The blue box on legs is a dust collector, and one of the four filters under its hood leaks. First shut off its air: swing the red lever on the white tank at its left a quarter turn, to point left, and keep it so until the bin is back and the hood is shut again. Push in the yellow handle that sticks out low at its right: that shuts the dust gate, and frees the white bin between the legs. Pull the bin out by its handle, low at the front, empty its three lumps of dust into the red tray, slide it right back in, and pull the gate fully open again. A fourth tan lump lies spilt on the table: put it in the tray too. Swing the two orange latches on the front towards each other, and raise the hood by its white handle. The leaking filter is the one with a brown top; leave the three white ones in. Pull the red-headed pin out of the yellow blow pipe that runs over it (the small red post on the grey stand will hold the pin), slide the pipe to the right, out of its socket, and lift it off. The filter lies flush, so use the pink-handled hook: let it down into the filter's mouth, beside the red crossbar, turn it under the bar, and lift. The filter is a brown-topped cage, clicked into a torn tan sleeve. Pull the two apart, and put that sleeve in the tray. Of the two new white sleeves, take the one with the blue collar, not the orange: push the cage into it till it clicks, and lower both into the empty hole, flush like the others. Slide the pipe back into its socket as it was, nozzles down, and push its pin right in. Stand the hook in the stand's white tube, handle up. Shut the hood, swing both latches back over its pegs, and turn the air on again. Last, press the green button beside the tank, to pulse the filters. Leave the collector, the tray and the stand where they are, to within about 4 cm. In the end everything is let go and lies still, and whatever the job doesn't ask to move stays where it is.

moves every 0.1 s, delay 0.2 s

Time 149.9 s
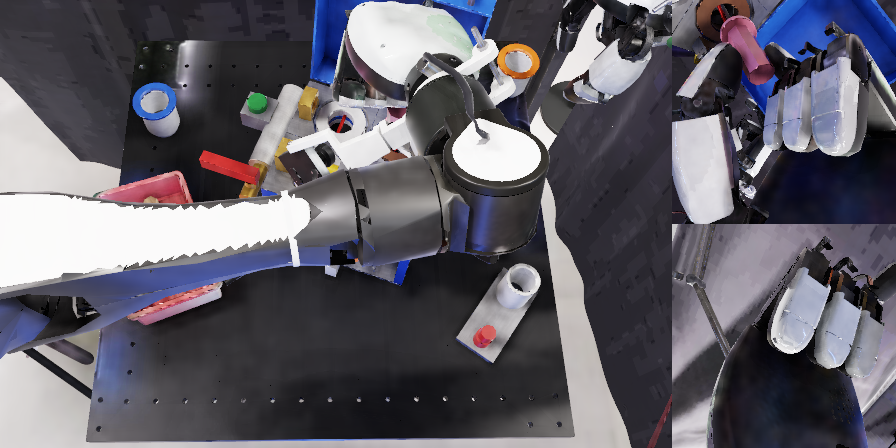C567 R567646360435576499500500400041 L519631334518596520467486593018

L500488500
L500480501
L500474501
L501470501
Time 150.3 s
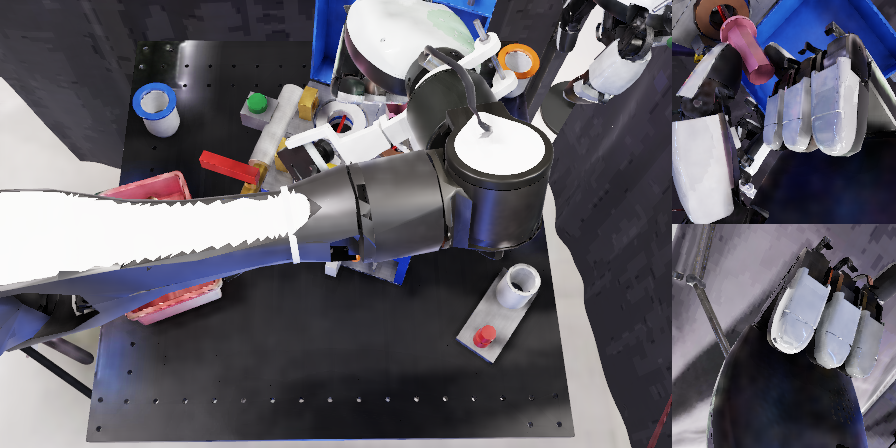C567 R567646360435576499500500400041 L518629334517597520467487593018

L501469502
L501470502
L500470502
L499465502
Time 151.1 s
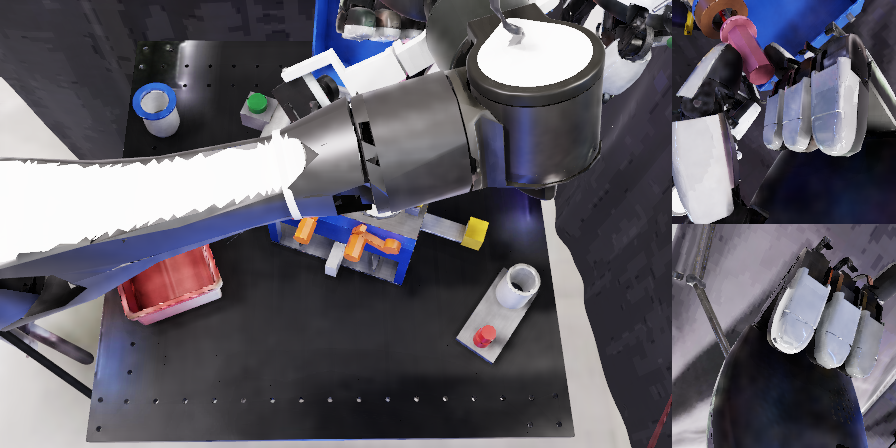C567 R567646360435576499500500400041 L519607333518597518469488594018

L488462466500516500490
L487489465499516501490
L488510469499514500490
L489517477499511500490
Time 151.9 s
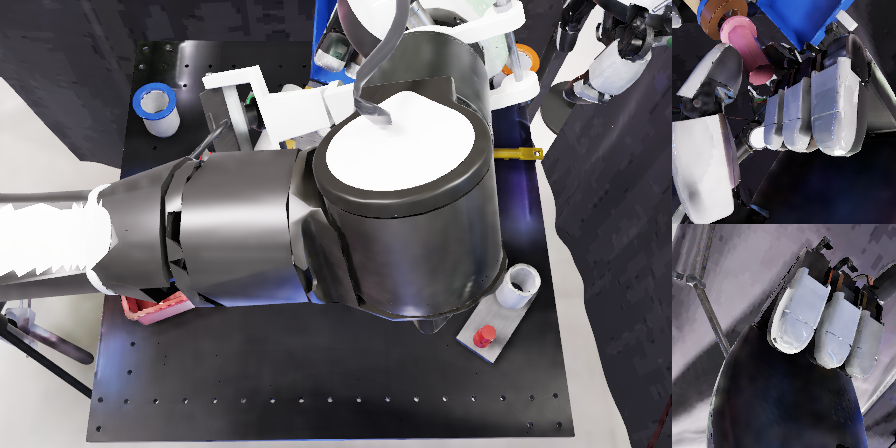C567 R567646360435576499500500400041 L515600311519598507508491599018

L491524483500514501490
L492519487499510501490
L491522486499511501490
L491525483499514501490
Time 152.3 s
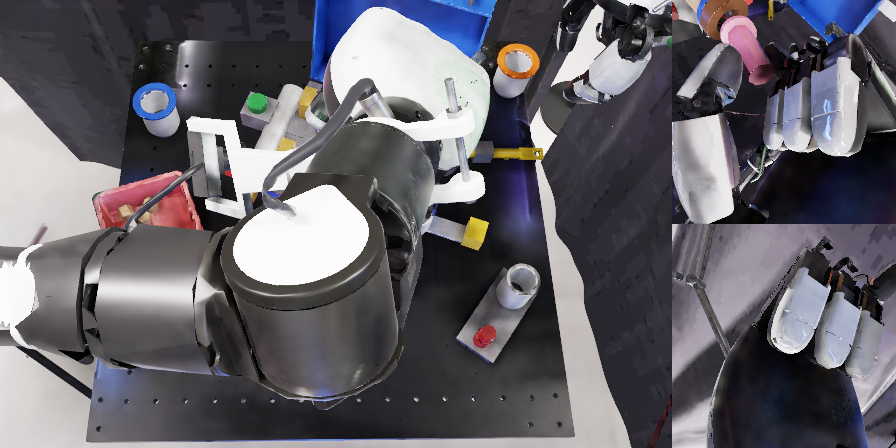C567 R567646360435576499500500400041 L513607305519598504523492597018

L492519488499510500490
L492520487499510501490
L492525483499514501490
L492519487499510501490
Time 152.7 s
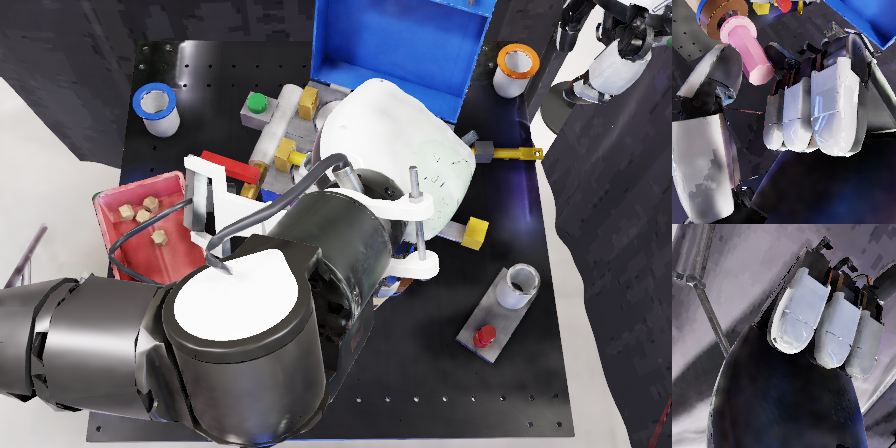C567 R567646360435576499500500400041 L511616299518598498539494592018

L492520487499511500490
L492525484500514501490
L493518490500509500490
L493520491499508501490
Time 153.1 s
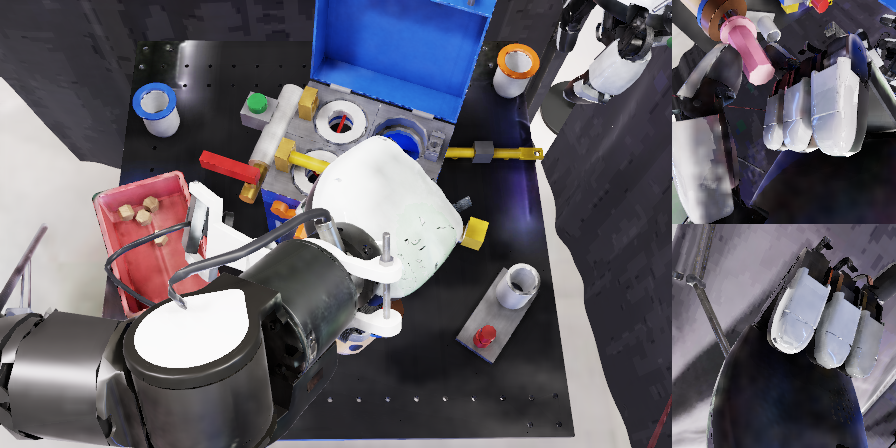C567 R567646360435576499500500400041 L510624293515599495555496584018

L494522493500509501490
L495517496500506500490
L496517497
L497516499
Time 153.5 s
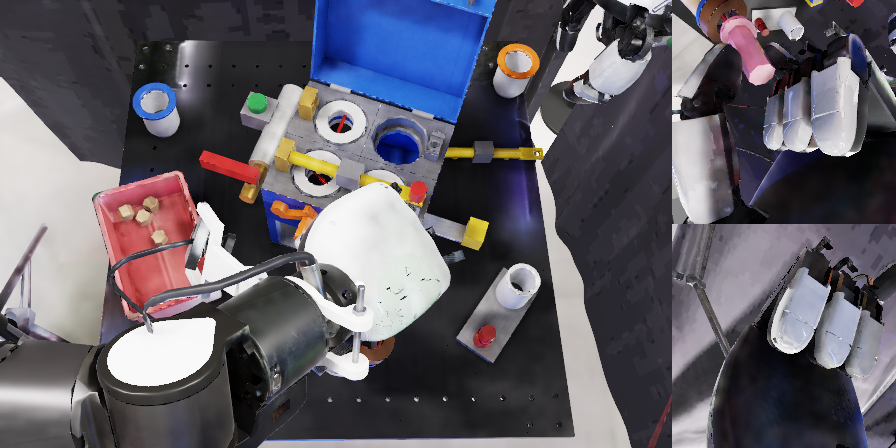C567 R567646360435576499500500400041 L508632289514599492565498576018

L498515500
L498510499
L499508501
L499508501
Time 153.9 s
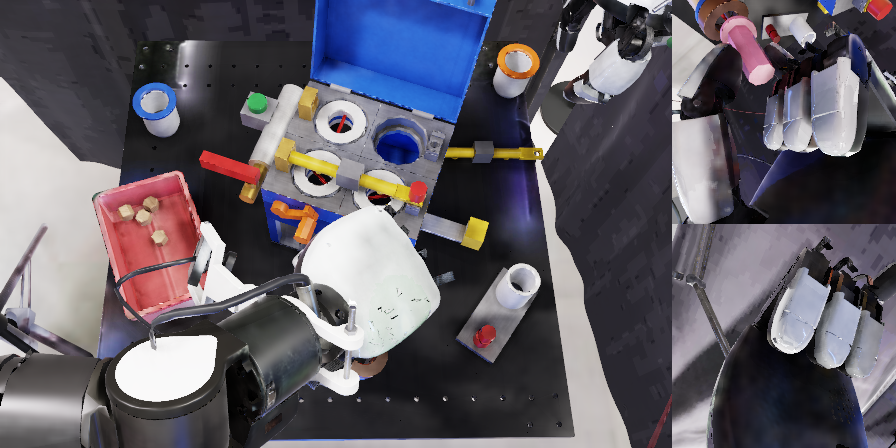C567 R567646360435576499500500400041 L508638288513599491566498575018

L499507502
L499507502
L499508502
L500507502
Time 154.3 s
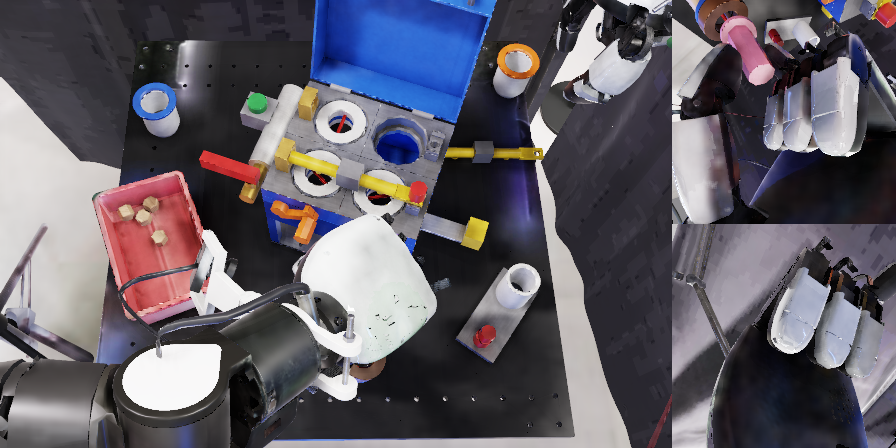C567 R567646360435576499500500400041 L508641288513599491566498575018

L500505502
L500502501
hold
hold
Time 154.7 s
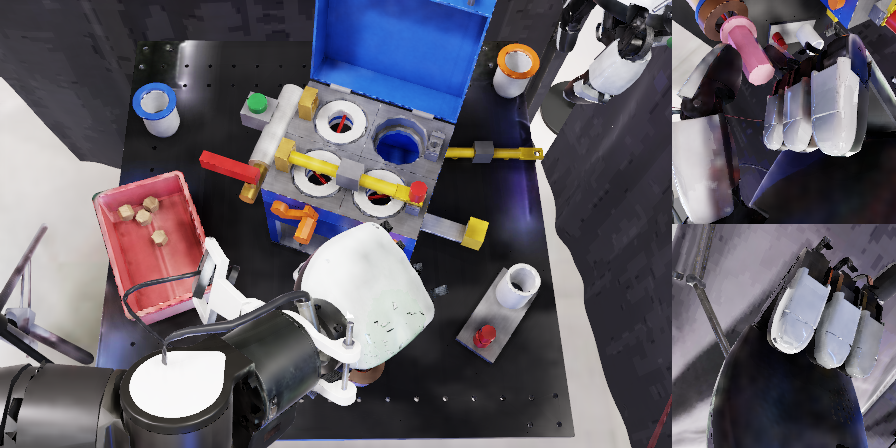C567 R567646360435576499500500400041 L508643287513599491566498575018

hold
hold
hold
hold
hold
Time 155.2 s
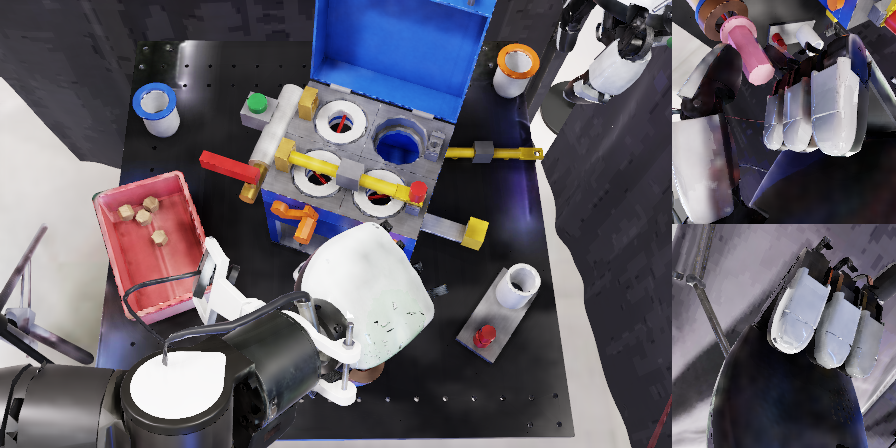C567 R567646360435576499500500400041 L508643288513599492566497575018

L500502501
L500505501
L500507500
L499507501
L498506501
L497506501
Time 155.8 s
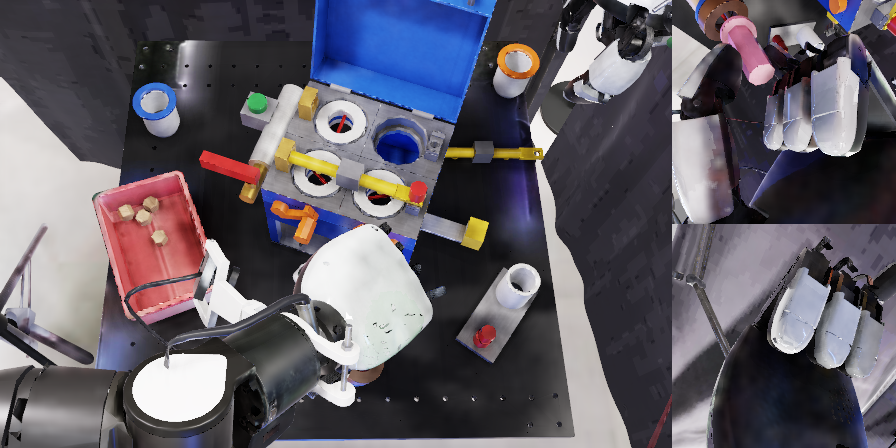C567 R567646360435576499500500400042 L508645288513599492566497575018

L494504500
L491503499
L492502500
L492502500
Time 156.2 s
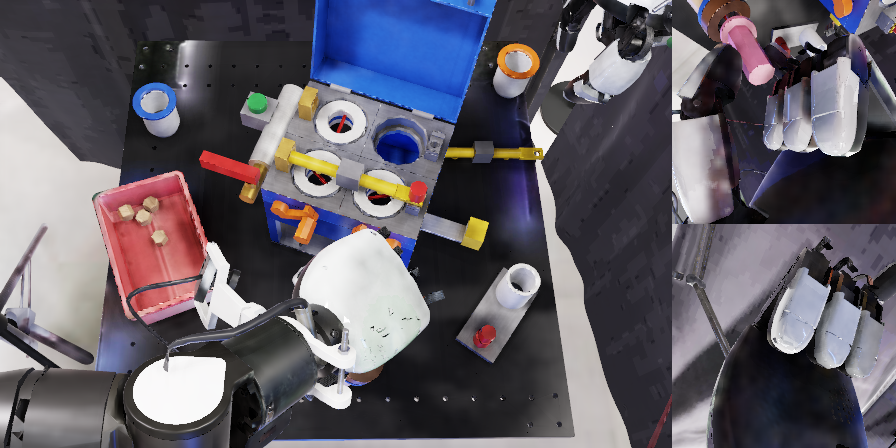C567 R567646360435576499500500400042 L507646288514599492567497574018

L492502499
L492502499
L492502499
L492504499
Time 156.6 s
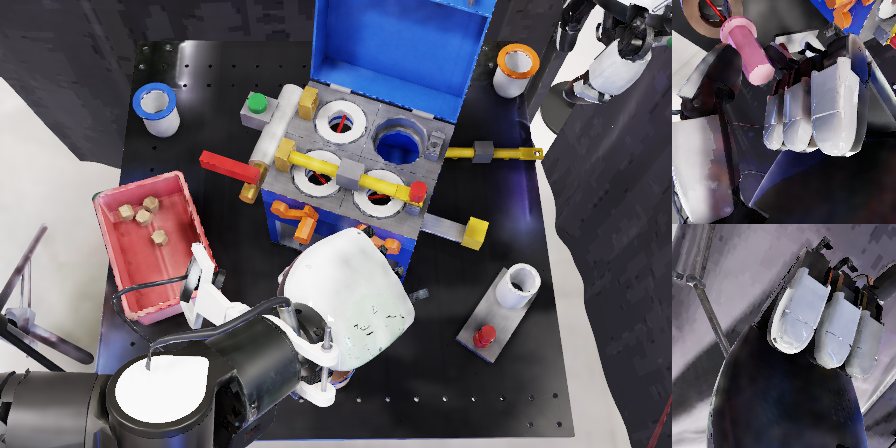C567 R567646360435576499500500400042 L504647288513599492566497575018

L493504499
L495502500
L498501500
hold
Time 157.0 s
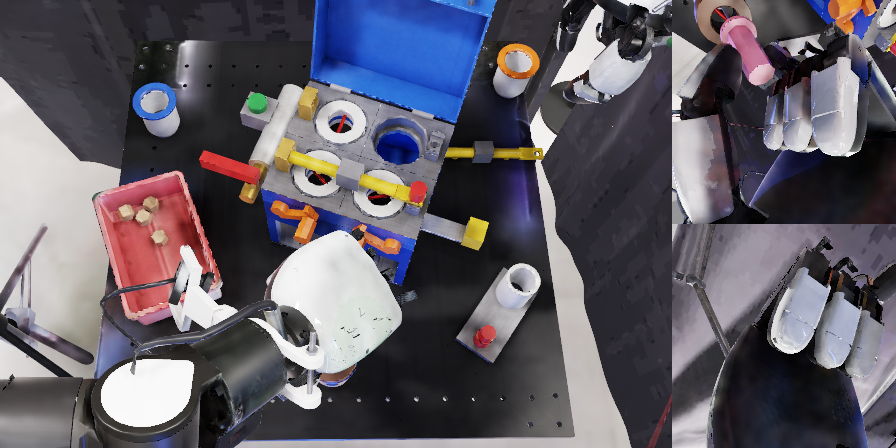C567 R567646360435576499500500400042 L502648288513599492566497575018

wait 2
L502502500
L505503500
L504501502500504500490
L503499502500509500490
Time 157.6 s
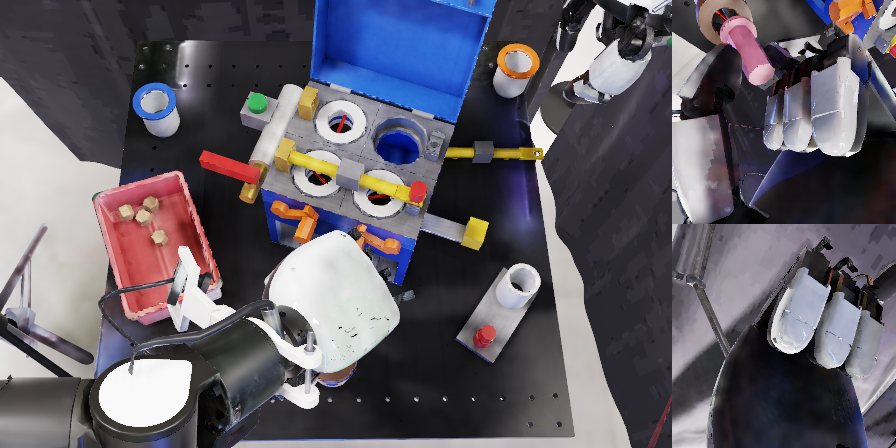C567 R567646360435576499500500400042 L502648288513599492566497575018

L501499502499511499490
L499500503499510499490
L499500503499510499490
L500500502499511499490
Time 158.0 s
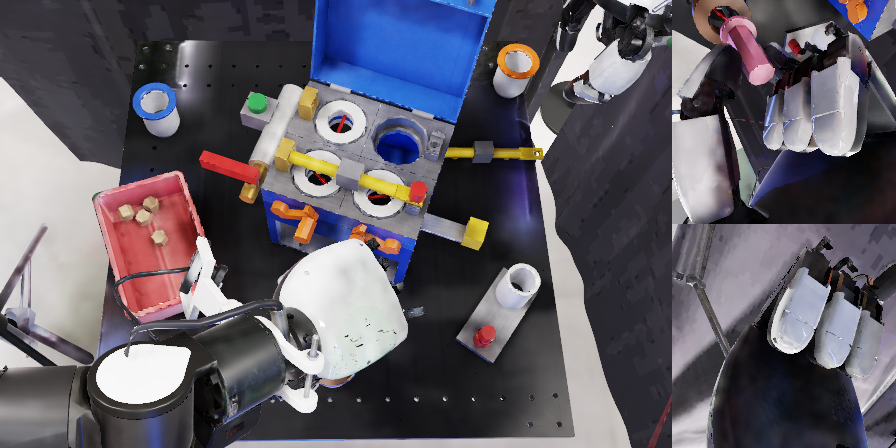C567 R567646360435576499500500400042 L503649287511599491576497565018

L500499502498510499490
L500499501497510498490
L501498502497510498490
L502498501497509498490
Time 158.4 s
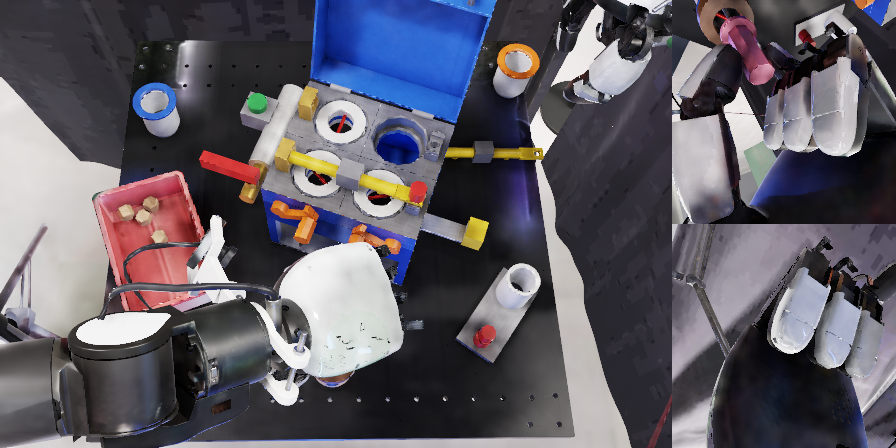C567 R567646360435576499500500400042 L503649288508599490587498549018

L502499500496509498490
L501500499496510498490
L502499498495509498490
L503498497495510498490
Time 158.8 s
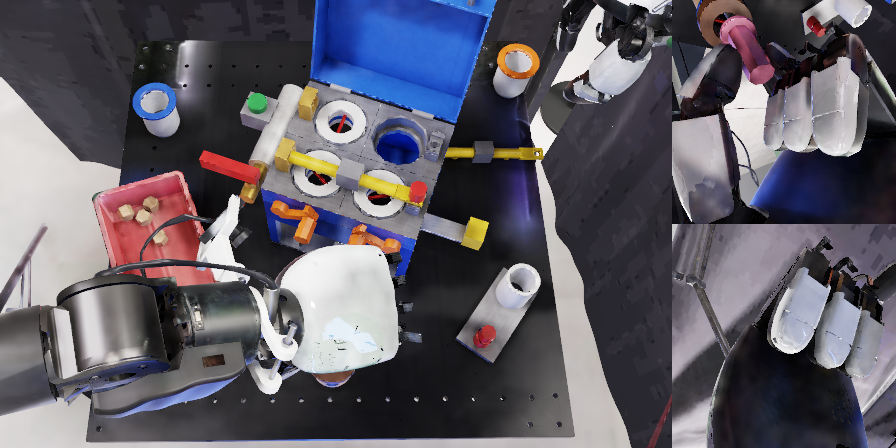C567 R567646360435576499500500400042 L503649289506599490594498533018

L503498497495511499490
L502499497495510499490
L502499498497511499490
L502499498498511499490
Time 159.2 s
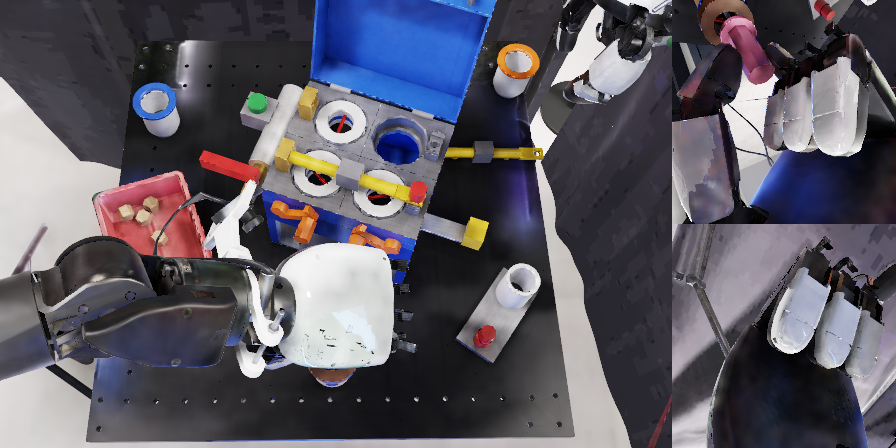C567 R567646360435576499500500400042 L503649289505599487598498520018

L502498499498507500490
L502498499498503500490
L502497500
L501497499
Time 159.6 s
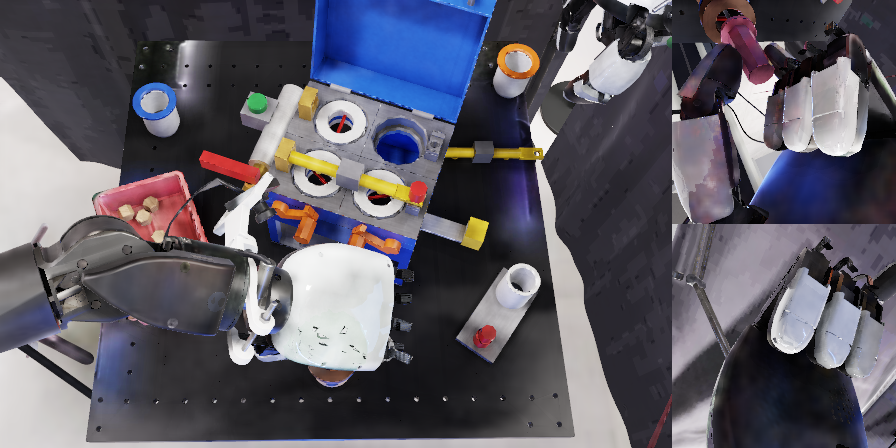C567 R567646360435576499500500400042 L503649288503599485600498509018

L501493500
L500490500
L501488501
L500488501
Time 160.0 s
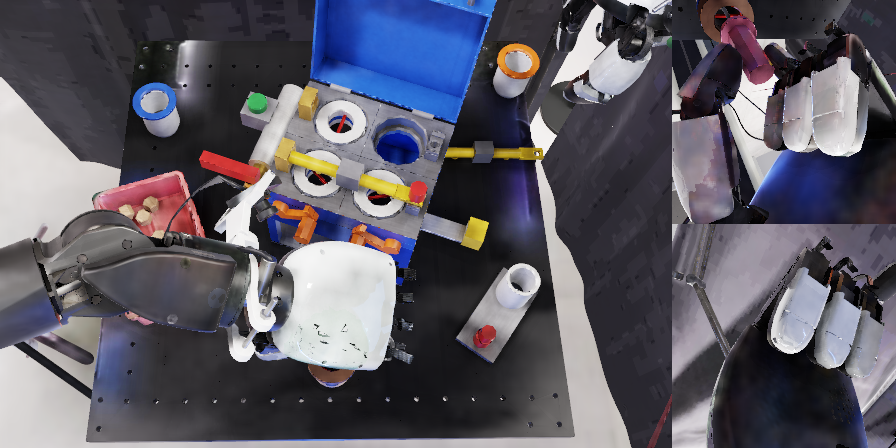C567 R567646360435576499500500400042 L503648288503599484600498508018

L500486501
L500483501
L509478505
L517473508
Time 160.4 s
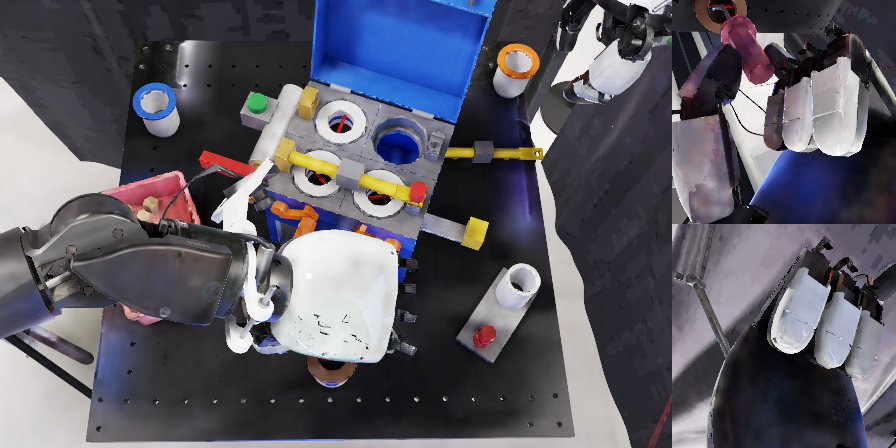C567 R567646360435576499500500400042 L503643289504599484600498508018

L529483512
L536494514503502499490
L540502514
L528502507
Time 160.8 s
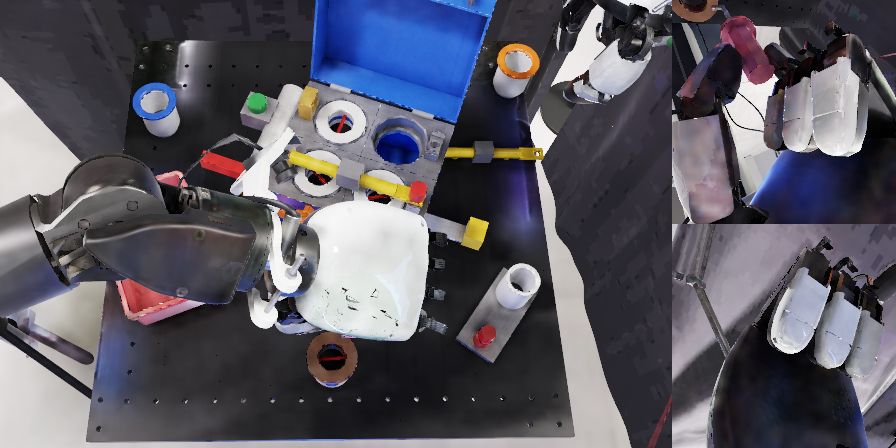C567 R567646360435576499500500400042 L511636293504599485600497509018

L529502507
L532502510499500501490
L539502513
L529501507
